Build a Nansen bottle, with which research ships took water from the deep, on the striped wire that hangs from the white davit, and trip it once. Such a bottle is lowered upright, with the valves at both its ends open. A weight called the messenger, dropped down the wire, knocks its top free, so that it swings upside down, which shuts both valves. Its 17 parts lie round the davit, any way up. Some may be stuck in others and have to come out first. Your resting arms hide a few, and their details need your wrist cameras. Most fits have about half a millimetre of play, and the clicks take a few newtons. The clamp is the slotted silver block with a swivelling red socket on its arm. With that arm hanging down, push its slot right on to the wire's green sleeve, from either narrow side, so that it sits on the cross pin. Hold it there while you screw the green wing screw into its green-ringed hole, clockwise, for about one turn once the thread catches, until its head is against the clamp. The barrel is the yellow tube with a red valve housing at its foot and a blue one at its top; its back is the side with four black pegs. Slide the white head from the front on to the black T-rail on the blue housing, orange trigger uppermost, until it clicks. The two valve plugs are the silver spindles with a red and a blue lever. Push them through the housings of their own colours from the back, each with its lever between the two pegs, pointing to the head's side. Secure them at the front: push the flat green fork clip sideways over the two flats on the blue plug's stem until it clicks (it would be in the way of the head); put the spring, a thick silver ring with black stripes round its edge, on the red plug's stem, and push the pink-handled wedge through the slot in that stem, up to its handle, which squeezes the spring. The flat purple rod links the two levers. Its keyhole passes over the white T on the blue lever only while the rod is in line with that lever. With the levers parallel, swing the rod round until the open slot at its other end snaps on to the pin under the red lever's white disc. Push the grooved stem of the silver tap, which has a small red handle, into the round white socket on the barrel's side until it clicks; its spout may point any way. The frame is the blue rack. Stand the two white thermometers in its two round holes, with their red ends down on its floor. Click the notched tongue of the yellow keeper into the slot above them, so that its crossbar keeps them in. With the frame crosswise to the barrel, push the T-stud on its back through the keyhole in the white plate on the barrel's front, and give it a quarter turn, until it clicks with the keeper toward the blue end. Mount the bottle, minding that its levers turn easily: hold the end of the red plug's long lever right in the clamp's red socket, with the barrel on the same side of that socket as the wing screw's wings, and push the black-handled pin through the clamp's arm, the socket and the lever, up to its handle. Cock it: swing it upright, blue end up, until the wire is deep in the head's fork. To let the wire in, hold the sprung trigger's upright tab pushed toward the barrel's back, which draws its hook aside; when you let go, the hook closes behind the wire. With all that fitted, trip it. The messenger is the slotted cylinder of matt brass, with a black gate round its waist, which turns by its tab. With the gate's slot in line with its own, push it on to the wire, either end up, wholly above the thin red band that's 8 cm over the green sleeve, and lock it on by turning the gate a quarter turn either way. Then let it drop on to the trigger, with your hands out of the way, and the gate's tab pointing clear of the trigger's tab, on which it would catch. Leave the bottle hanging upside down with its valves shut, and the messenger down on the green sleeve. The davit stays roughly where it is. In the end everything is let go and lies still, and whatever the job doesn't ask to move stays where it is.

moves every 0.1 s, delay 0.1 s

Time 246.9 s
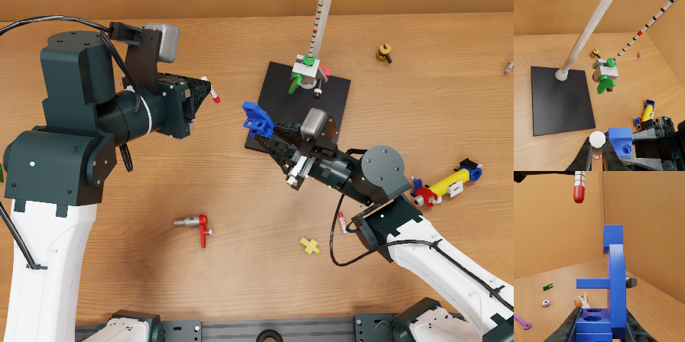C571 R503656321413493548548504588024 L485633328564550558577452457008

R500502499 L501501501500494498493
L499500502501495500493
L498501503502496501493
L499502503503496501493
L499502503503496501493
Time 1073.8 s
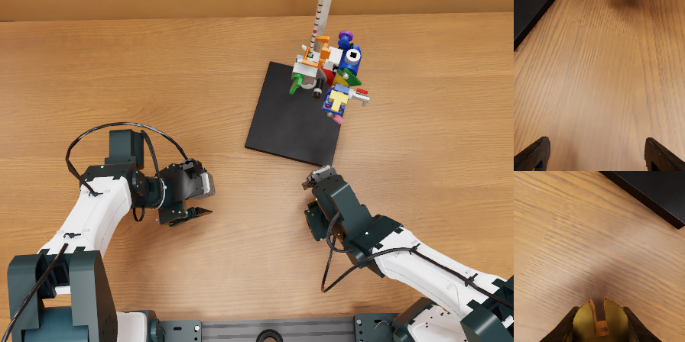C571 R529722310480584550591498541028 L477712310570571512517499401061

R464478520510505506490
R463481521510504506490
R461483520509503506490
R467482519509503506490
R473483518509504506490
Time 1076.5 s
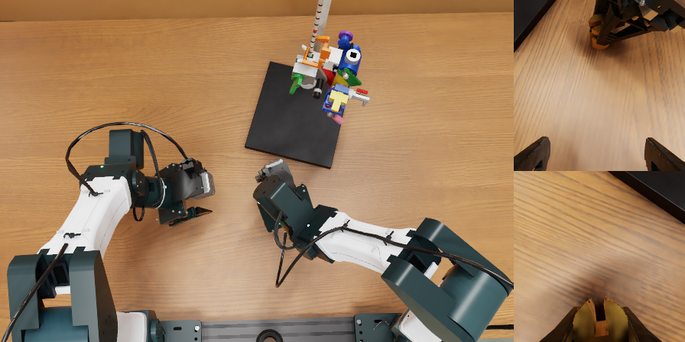C571 R510727315478580555592498539028 L477712310570571512517499401061

R498493504502501502490
R498492504503501502490
R498492504503501502490
R498493504503501502490
R498493504503501502490
R498492504503501502490
R498493504502501502490
R499493504503501502490
R498492504503501502490
R498493504503501502490
R498493504503501502490
R504500498499500500490
R509508492496500498490
R508506493496500498524
R507505494497500499524
R506500494499500500519
R504493496
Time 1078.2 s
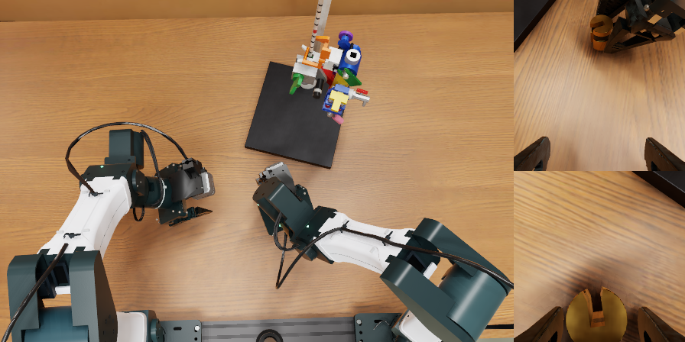C571 R511728314480582553592497539050 L477712310570571512517499401061

R504489497502500501500
R503484498503501502500
R502479497504501503500
R503477496504501503500
R499471500504500504500
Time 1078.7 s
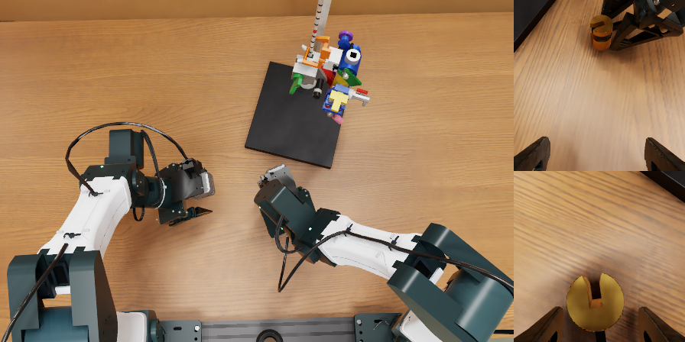C571 R512726312480583552592497540050 L477712310570571512517499401061

R495464505504499505500
R499462509502497503500
R501458514501494503500
R505453518498490502500 L505496505501503500500
R510450520496486501500 L509492511503505499500
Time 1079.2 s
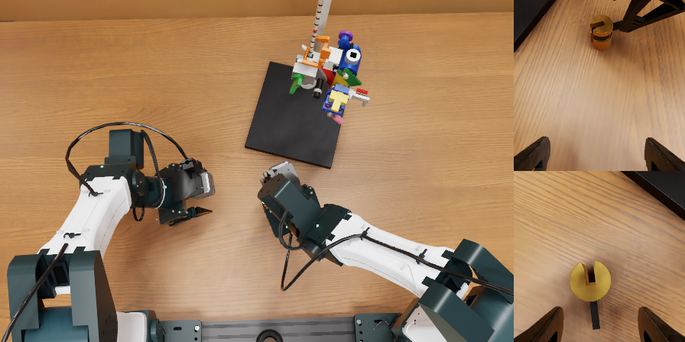C571 R516718311482587546590496542050 L477711311570571512517500401061

R510446519497482504500 L513496510502508497500
R509444516498479506500 L517501505500510495500
R507450512499480506500 L518504500499509495500
R508451509500480508500 L522505500499511493500
R512450505499479510500 L527505502499513491500
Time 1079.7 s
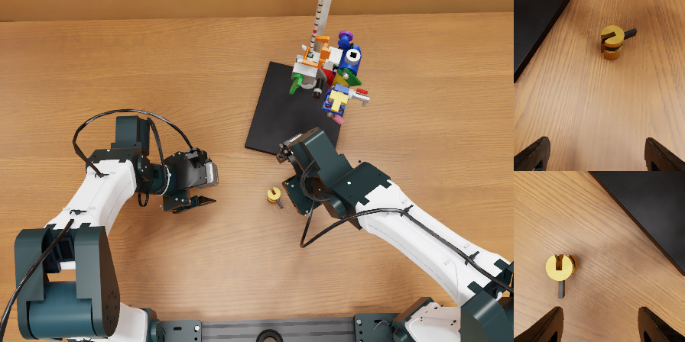C571 R524704316477592531582501557050 L481712316573568508509502400061

R512453504501481510500 L526506502499513491500
R511450503504480513500 L529508502500514490494
R514450499504479514500 L532509503501515489494
R512455500505482514500 L529508502501513490500
R508456500508482516500 L528508499500511491500
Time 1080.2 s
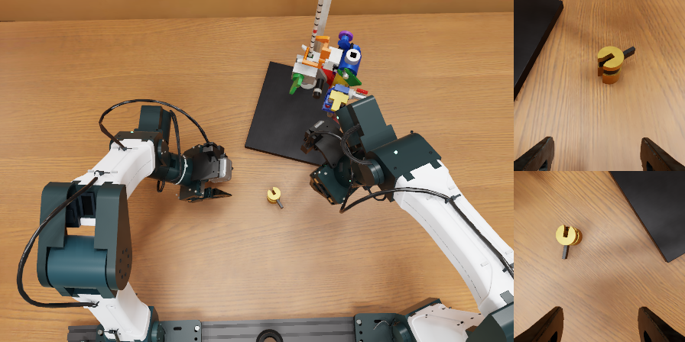C571 R533692315464591518571514570050 L490717319580560494492501400056

R507459497508483516500 L525507497500509492500
R508461497508484515500 L525507496499508493500
R504464500510487513500 L519505496499506495500
R502468500510489512500 L516504495499504495500
R502470499510491511500 L514503494499503496500
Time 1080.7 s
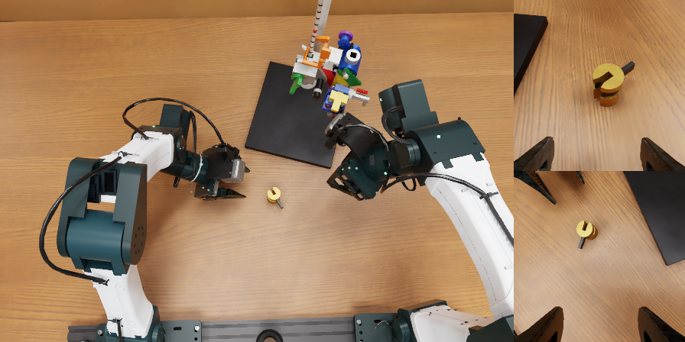C571 R537684313451586512558522578050 L497721320583555488485502401056

R503471499510492510500 L514504492497503497500
R503472499510493509500 L513505490496503497500
R503473500509494509500 L512506491496502498500
R501476501509496508500 L509504492496502498500
R501476501509496507500 L509503490495501499500
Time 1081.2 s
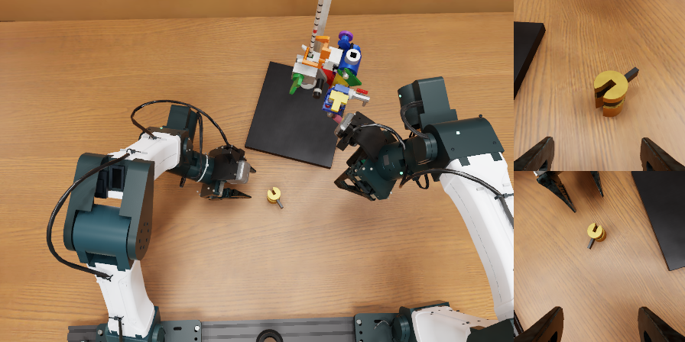C571 R539680313444582511552524582050 L500722320584553487482503402056

R502476500509496507500 L509504489495501499500
R503476500509497507500 L509504489496501499500
R501478501508497506500 L507504489495501499500
R500480501508498505500 L505504488495501499500
R500482501507498505500 L505504487494501499500
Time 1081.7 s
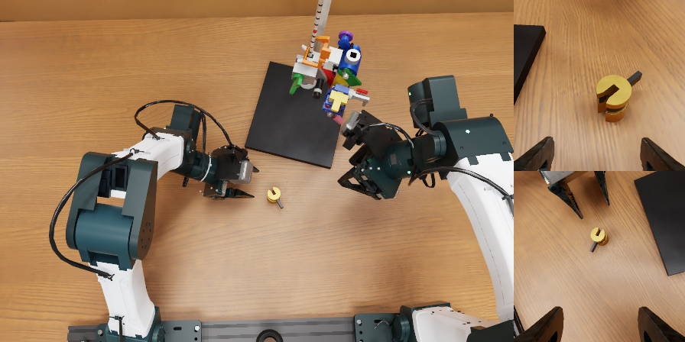C571 R539678312441580511549524584050 L501722320584553487482503402056

R500484500507499504500 L505504487495501499500
R500484501507499504500 L505504488495501499500
R500484500506499504500 L504504488495501500500
R500484500506499504500 L504504487495501500500
R500484500506499504500 L504504487495501500500
R501484501506499504500 L504504487495501500500
R501484501506500504500 L505504487495501500500
R500486501506500503500 L504504487495501500500
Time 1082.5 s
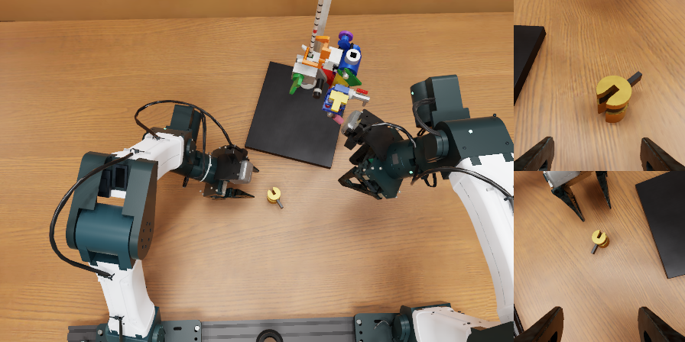C571 R540677313440579512548524584050 L501723319584553486482503402056

R500488500505499503500 L503503490495501500500
R500490500504500502500 L502503491496500499500
R500490500504500502500 L503503492497500499500
R500490500504500502500 L502503491496500500500
R500490500504500502500 L502502492496500500500
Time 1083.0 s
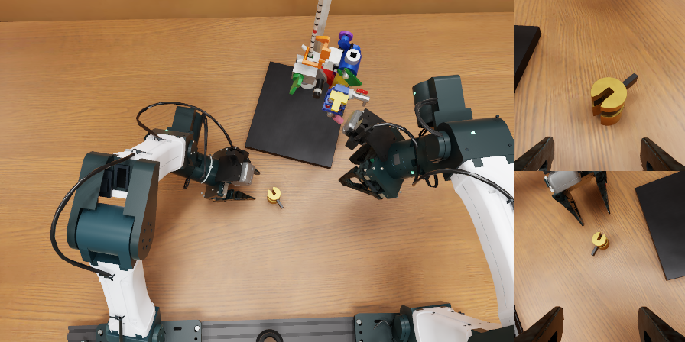C571 R539676312440579512548523585050 L502723319584553486482502402056

R500490500504500502500 L502502492496501500500
R500490500504500502500 L502502492496501500500
R500492500503500502500 L502502493
R500495501 L503502493
R500498501 L503502493
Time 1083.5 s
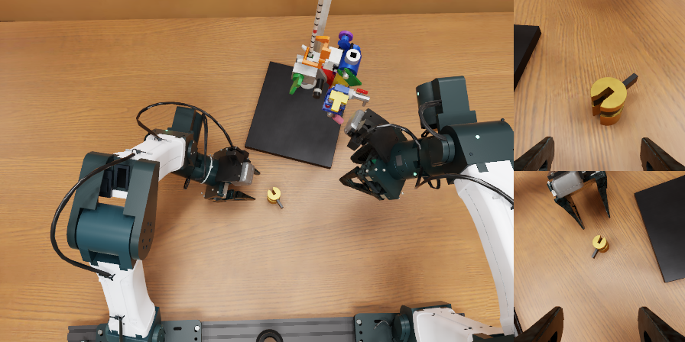C571 R539674312439578514548522585050 L502723319584553486482502402056

R501498501 L503502493
R501499501 L502502493
R501499501 L502502493
R500499501 L502502494
L502502494
L502502494
L504503494
L506504494
L510507492
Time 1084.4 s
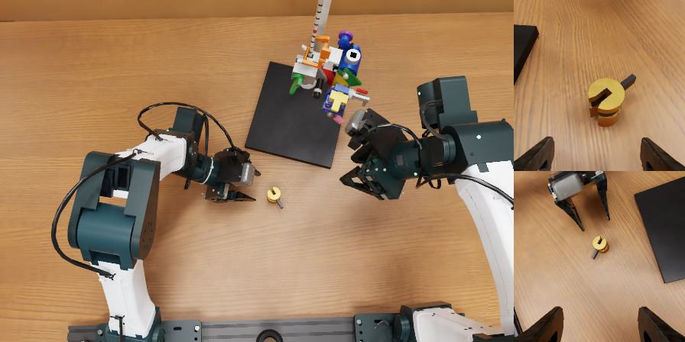C571 R539674312438577515548522585050 L502723318584553485481501402056

L513509492
L514512490496499500500
L513512490495499501500
L509510490494498501500
L507509491495498501500
